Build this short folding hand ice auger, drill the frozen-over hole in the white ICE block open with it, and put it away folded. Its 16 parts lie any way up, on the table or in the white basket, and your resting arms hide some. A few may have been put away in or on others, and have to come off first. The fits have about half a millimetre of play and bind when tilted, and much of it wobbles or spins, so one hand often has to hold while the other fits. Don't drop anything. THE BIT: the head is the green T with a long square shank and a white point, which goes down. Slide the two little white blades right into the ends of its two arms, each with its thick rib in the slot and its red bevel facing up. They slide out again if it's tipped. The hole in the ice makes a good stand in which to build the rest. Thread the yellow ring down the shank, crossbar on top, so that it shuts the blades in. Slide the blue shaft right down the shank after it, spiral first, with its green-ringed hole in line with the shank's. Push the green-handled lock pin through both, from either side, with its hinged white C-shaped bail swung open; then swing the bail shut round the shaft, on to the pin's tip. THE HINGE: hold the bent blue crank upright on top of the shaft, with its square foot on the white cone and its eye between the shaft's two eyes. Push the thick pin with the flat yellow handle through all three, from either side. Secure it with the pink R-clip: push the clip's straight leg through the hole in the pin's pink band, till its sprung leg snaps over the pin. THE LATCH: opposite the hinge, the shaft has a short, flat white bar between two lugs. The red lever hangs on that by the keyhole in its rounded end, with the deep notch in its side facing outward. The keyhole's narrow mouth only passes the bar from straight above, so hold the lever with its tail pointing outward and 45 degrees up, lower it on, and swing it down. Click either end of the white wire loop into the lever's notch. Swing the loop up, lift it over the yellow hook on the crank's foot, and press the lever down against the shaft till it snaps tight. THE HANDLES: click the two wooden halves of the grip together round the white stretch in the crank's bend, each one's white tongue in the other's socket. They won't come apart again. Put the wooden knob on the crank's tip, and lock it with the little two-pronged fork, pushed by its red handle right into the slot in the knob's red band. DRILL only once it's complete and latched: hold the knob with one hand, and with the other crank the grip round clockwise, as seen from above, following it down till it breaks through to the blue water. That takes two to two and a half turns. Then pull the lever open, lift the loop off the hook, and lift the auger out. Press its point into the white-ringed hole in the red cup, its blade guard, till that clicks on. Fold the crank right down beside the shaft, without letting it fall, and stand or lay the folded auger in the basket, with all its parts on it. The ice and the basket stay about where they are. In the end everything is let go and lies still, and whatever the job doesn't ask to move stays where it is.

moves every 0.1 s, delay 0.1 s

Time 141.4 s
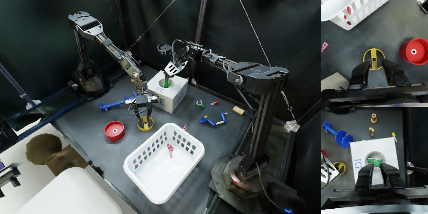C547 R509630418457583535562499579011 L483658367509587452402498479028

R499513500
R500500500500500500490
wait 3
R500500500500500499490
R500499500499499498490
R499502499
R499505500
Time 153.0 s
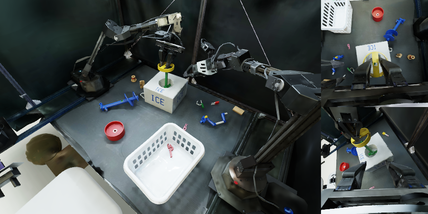C547 R536618408435561546575539554059 L507614419469583454421504561019

hold
L500502497501500499490
L501505495503500499490
L501505494503500499490
L500504492503500499490
L499505492504500499490
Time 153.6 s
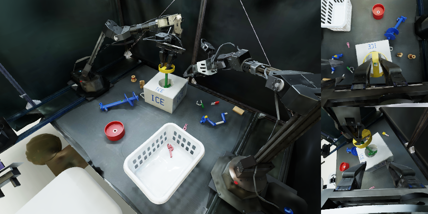C547 R536618408435561546575539554059 L508616419470584456420504560019

L499505492504500499490
L499501493503501498490
L498499495
L498498496
L498499497
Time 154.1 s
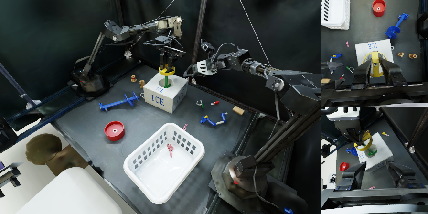C547 R536618408435561546575539554059 L508618417471586459421503561019

L498498497
L498498497
L498499497
L498498498
L499499499
hold
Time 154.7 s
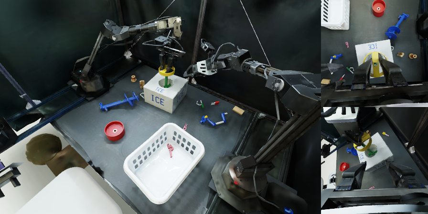C547 R536618408435561546574539554059 L508618416471587459421502561019

hold
hold
hold
hold
hold
